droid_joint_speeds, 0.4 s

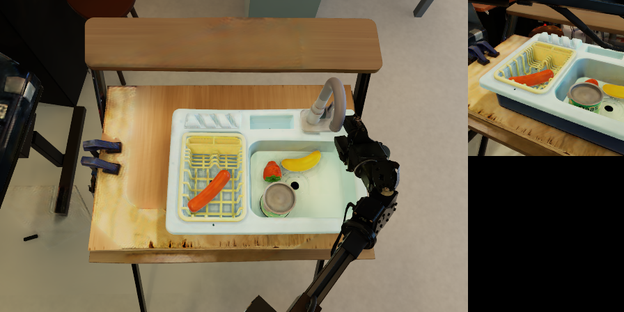R joints -42 13 -1 68 49 6, 414 -214 163, 87 11 -47, 47 5 88, 41. Camera 145 3 766, 34 -3 -94, 0 -100 4

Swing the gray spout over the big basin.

[0.00, 0.02, -0.03, -0.02, 0.01, 0.02, 0.19]
